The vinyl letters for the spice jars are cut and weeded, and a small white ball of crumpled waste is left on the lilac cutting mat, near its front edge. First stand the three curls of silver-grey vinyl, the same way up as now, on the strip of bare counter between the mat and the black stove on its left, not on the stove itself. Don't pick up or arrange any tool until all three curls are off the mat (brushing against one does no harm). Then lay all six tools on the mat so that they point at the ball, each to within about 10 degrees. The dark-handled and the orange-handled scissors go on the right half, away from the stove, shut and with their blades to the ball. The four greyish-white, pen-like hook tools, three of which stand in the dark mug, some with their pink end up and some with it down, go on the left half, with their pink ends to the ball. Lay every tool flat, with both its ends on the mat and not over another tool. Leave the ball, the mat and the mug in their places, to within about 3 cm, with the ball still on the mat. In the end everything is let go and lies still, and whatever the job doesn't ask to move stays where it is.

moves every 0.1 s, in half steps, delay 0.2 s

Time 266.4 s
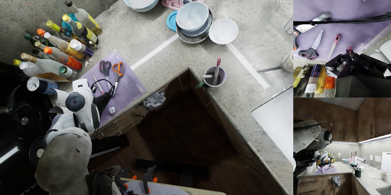C573 R362707293461589522446497416012e437579207

R503506499504498495490
R503506499504498495490
R503506499
hold
hold
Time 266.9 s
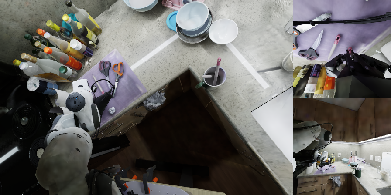C573 R362708294462589523447499415012e437580207

hold
R503500497
R503500497
R503500497
R501498496
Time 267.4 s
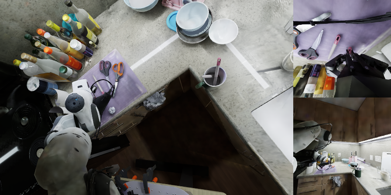C573 R362708294462590524447500415012e436580207

R501498496
R501498496500500500514
R501498496500500500510
R501498496500500500510
R501496496
R516454491
R533412486
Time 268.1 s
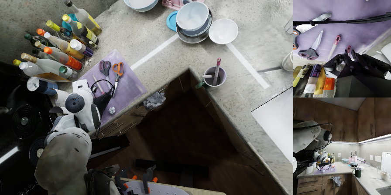C573 R362708294462590524447500415022e437578206

R560404487499492497500
R585412484496486494500
R602432481495480490500
R579460482494482492500
R574472482494480494500
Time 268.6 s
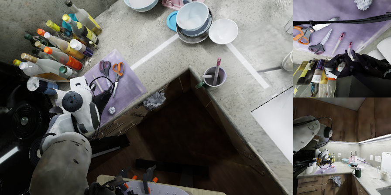C573 R371696295463590524449502414022e442573201

R572476483494478494500
R579472486494474494500
R564474489495480496500
R569472491495480496500
R570470489495478496500
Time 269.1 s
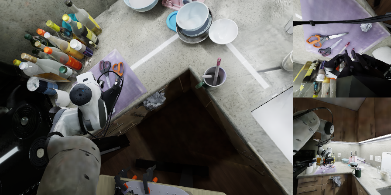C573 R387692294466592518458502409022e450568196

R580466490496474494500
R560468492497480497500
R563466495497480497500
R565464496495478496500
R575462497495474496500
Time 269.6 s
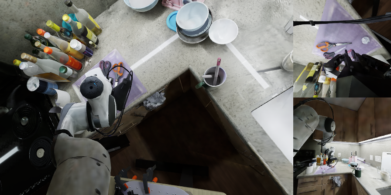C573 R401690294469594514467503406022e454566193

R559464500496478499500
R563462503496478499500
R565462502496476499500
R575460504494474498500
R558464504496478499500
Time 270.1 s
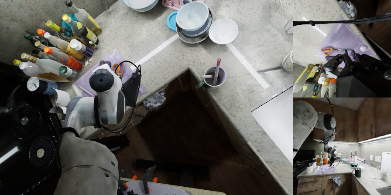C573 R415687294472596509478503403022e457564190

R562464505496478499500
R569466503497476497500
R582464504498472495500
R564468504497478497500
R570466506497478497500
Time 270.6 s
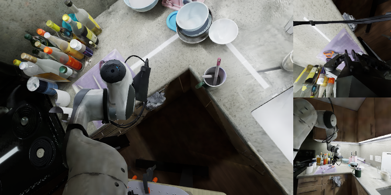C573 R428683294474596505488502401022e460564188

R573466505497476497500
R585462507498472495500
R568468507499476497500
R570466506499476497500
R572466507499476496500
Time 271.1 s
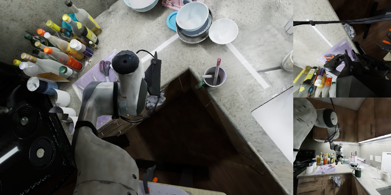C573 R443679295478598501499501400022e463564187

R585464507499474496500
R566470507501478498500
R570468506501476498500
R573468505499474497500
R583466506499472496500
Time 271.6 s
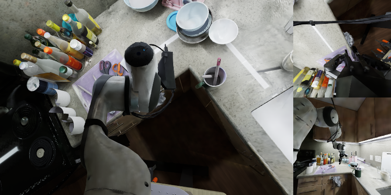C573 R456676296482598500509502400022e465564186

R565470508498478499500
R569470510500478500500
R572472511500476500500
R583472513501472498500
R564478512500478500500
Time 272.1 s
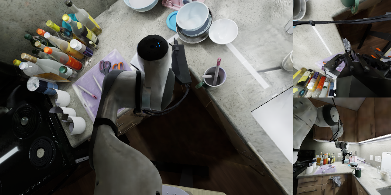C573 R470671296488599499520502402022e467564185

R565478513499478502500
R570478512499476502500
R582474515500472500500
R565480515499478502500
R569480516499478502500
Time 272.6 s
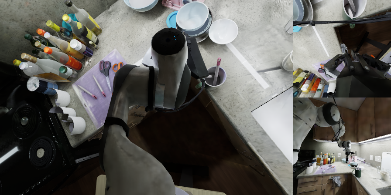C573 R485667297493600499531501405022e470565185

R571480515499476502500
R577478517500474500500
R565480515499478502500
R558482515499480504500
R548484515499480504500
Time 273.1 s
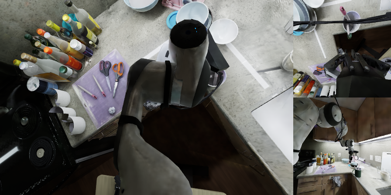C573 R499664297497600499541500409022e473566185

R544486514499482504500
R538488514499484504500
R532490511498484506500
R526492511498486506500
R524492511498488506500
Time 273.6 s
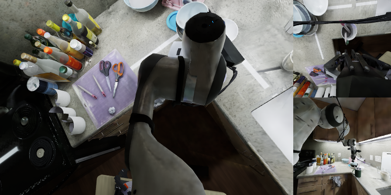C573 R507662298500600499547499412022e476568186

R522494510498488506500
R520494509498488506500
R520492509500488506500
R514494509500490506500
R510496508500492506500
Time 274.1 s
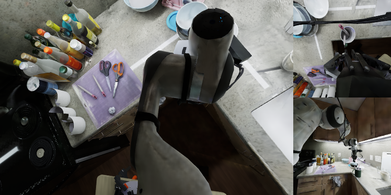C573 R511661299501600499550499413022e477569187

R506496508498492506500
R502498507497492508500
R501498509497492508500
R499498508499492508500
R499498510500494506500
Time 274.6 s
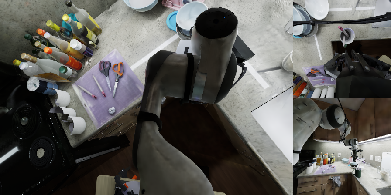C573 R512660298501600499551498414022e478569187

R495500509500496506500
R492498506
R492498506
R493498502
R494498500
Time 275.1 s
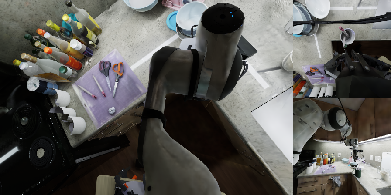C573 R513661300499600498553499415022e479571188

R496498499
hold
hold
hold
hold
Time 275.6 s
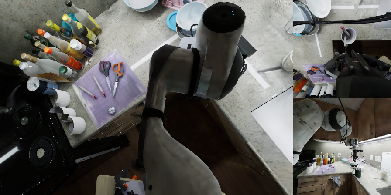C573 R512660300498600499553500415022e479572189

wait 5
R506526506500512500508
R512554519499524502508
R516572527499532502505
R514586533499528502500
R512584536502522501500
R511574534503518499500
R510558531503514499500
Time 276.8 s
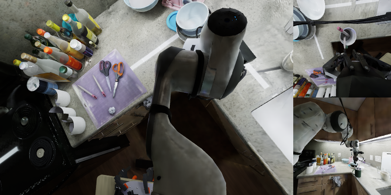C573 R513670301495600497543499410031e481575191

R510546525503510497500
R511538523504508495500
R510534520502506494500
R508532518502506494500
R508532518503504492500
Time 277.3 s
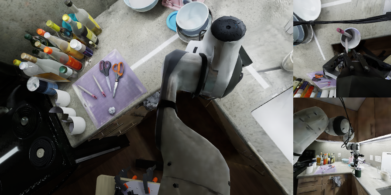C573 R513677302493600497539500408031e483579194

R508532518503504492500
R509534516503504492500
R510530514503504492500
R510524512503504492500
R510518512501504492500
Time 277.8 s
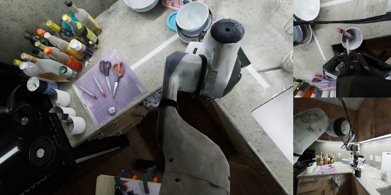C573 R513681303492600498538501408031e484580195

R511516510501504492500
R511514510501502492500
R511514510501502492500
R507512511502502494500
R504510508
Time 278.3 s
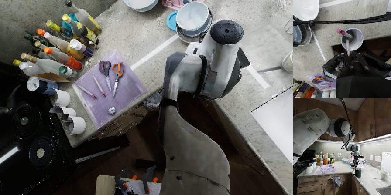C573 R514682303494600498538500407031e484580195

R502506505
hold
hold
hold
hold
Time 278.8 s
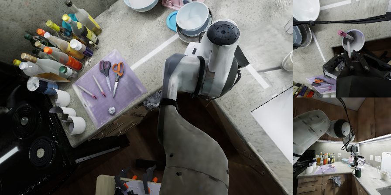C573 R514683304496600498537500407031e484581196

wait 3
R500498500500500500470
R500498500500500500470
R500498500500500500473
R498498499500500500482
R498498499500500500488
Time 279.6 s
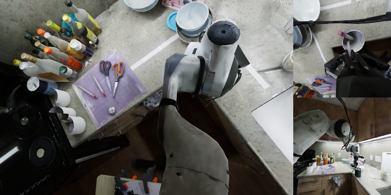C573 R514683304496600499537500407012e484581196

R498498499500500500489
R498498499500500500489
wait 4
R478458490
R457418483
R445378476
R440352466
R455342460
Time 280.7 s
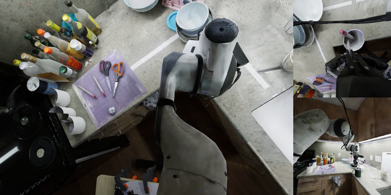C573 R512676306497600500537501407012e482578194

R472342460
R484394467497502503490
R494442476496502505490
R495486483495500507490
R494506487497500509490
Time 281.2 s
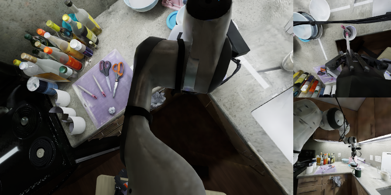C573 R507649303500600500537500407012e475569188

R495510490497500509490
R494508492497500509490
R496506494499500508490
R496504499
hold
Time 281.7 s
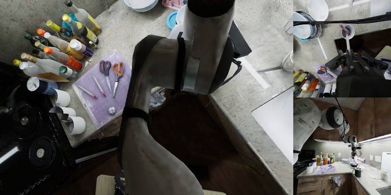C573 R506650301497600498536499407012e475569188

hold
hold
hold
hold
hold
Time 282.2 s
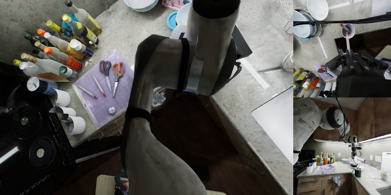C573 R506650301495600498537500407012e475569188

hold
R472498501501506498490
R442498502501514498490
R415500501499520497490
R427502497499518496490
R422500493498522493490
R419500490501524492490
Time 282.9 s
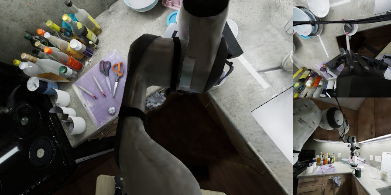C573 R497650303493600498533501405012e473568188

R410500489501528492490
R430500488503522492490
R428502487501524492490
R426506486503526492490
R416510487503528492490
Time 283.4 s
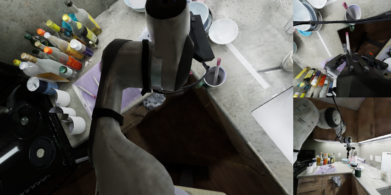C573 R482650303493600498523500403012e468566187

R432508488503524492490
R430512488501524492490
R428514487503526492490
R419518490503528492490
R436514490503522492490
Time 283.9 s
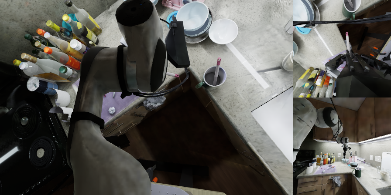C573 R468652304494600498511499401012e464564187

R432518488503522492490
R429520490503524492490
R421524489503528492490
R438520488503522491490
R436520490503522491490
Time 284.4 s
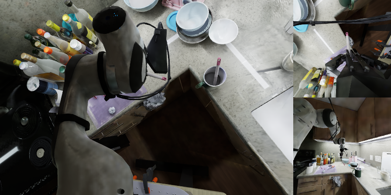C573 R453655304494600498499498400012e460563188

R435520492503524491490
R426524493503528491490
R445520493503522491490
R441522494504522489490
R437522497504524489490
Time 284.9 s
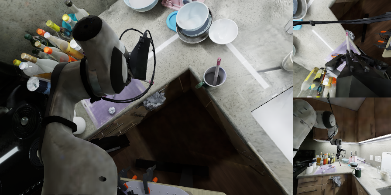C573 R438659303493600498487497401012e456564189

R428526500504526489490
R444524501504520489490
R441526504506520489490
R439526506505522491490
R428526506505526491490
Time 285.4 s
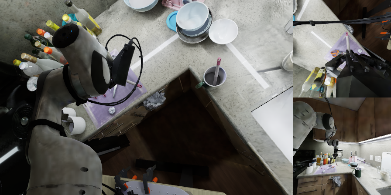C573 R424661302495600498476497403012e452564190

R445524506503520491490
R440522508503520491490
R436520513505522491490
R424520517505526491490
R440518519505522491490
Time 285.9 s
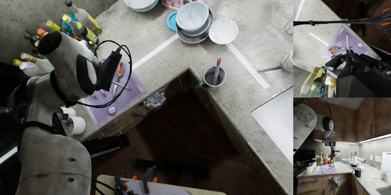C573 R410664301495600498465496406012e449566193

R438518520505522491490
R434520519505522491490
R425520520505526491490
R440518519505520491490
R436518518503520491490
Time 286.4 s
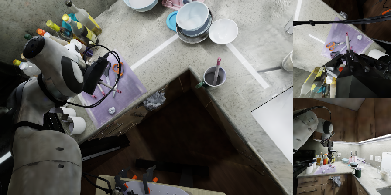C573 R396666302496600498454496411012e445568197

R434518519503522491490
R424520517503526491490
R441518515503520491490
R438518514503520491490
R435518515501522490490
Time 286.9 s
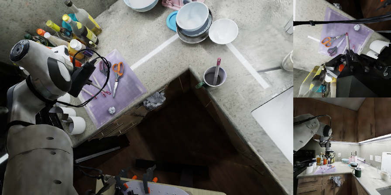C573 R381669302496600499444496417012e439573201

R424518517501526490490
R439516516503520491490
R445536516503518491490
R452554517503518491490
R466552518504516489490
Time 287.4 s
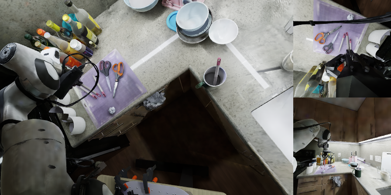C573 R367671302496600498436496423012e434578205

R476566519503512491490
R486574522505508491490
R483572534507506492490
R475568546509504493490
R465564551509504493490
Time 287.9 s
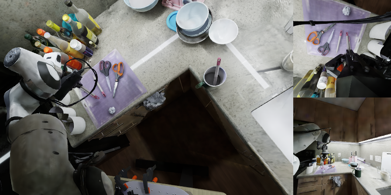C573 R363683303497600496432495427012e429585210

R460564553509504493490
R463574550507502492490
R469580546507502492490
R477582541507502492490
R485576535505502491490
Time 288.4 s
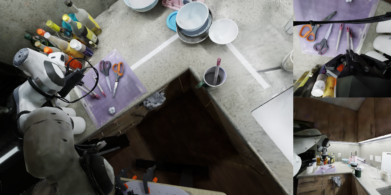C573 R356692309496600497431495427012e425595214

R489568530505502491490
R493548525507502492490
R494538521508502490490
R498532518508500490490
R498530516508500490490
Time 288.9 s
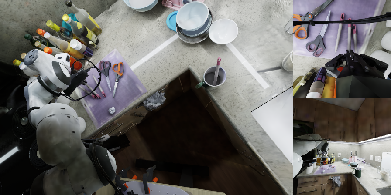C573 R354703312496600496431494428012e421604218

R498530516508500490490
R498530516510500491490
R498532516510500491490
R498532516510500491490
R498526516510500491490
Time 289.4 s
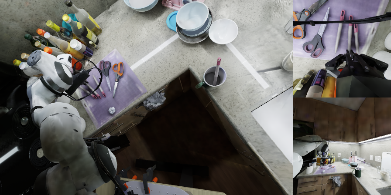C573 R354706312496600496431494428012e420607218

R496520516510500491490
R496514516509500493490
R498512516509500493490
R498510516509500493490
R496510516509500493490
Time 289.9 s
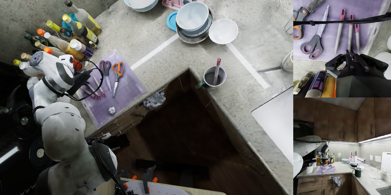C573 R354708312497600495431494428012e419609219

R495508513509500493490
R495506509508500496490
R495504507
R501502503
R504502501
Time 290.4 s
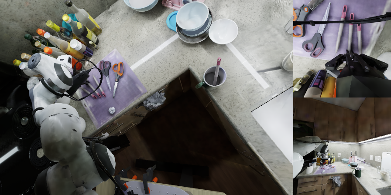C573 R353709314500600500431500427012e418610218

R504502499
R503502499
R503502497
R503502497
R503502497
R503502497
R503502497
R503502497
R502502494
R502502494
R502502494498500499514
R502502494498500499511
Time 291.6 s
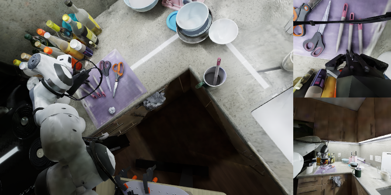C573 R353709315500600501431500428012e418610218

R502500494498500499510
R498494499
R500500500
R500500500
hold
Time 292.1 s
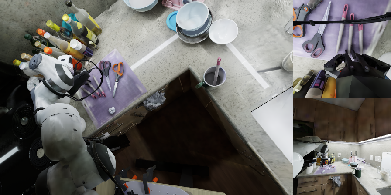C573 R354710314500600500431500428022e419609218

hold
R502452501
R504404499
R530392498502504501500
R553388494502508501500
R576400483502510501500
R561428477499510502500
R565446472501510503500
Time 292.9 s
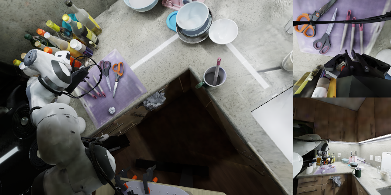C573 R360699317500600503429502430022e422603217

R568456471503512503500
R576458472503514503500
R563460472503512503500
R569454474503512503500
R571452474505514504500
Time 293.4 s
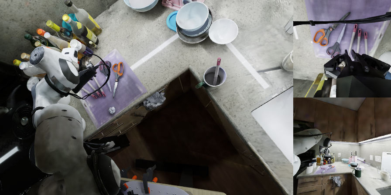C573 R374695317499600505424503435022e431591214

R579450475505514504500
R566454477503512503500
R569454478503512503500
R571454479505514504500
R580454480508514503500
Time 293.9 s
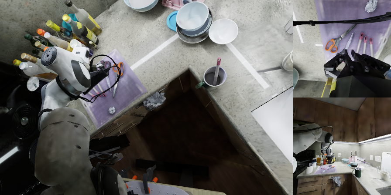C573 R389692316498600508420503441022e438583210

R564458481506512502500
R569456480506512502500
R573454481506512502500
R580452484508514503500
R567456486506510502500
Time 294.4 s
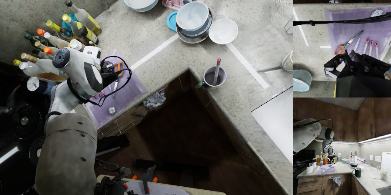C573 R403689315498599512415504448022e444577205

R569456485506510502500
R571454485505510504500
R579454486507510505500
R564456487505506504500
R568456488506506502500
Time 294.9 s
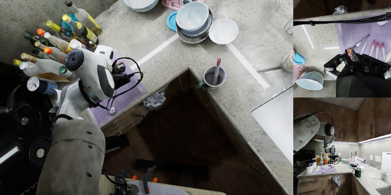C573 R418686315498599515410505456022e448572200

R568456488508508503500
R576454489508510503500
R562458488506506502500
R566456488506506502500
R567456490508508503500
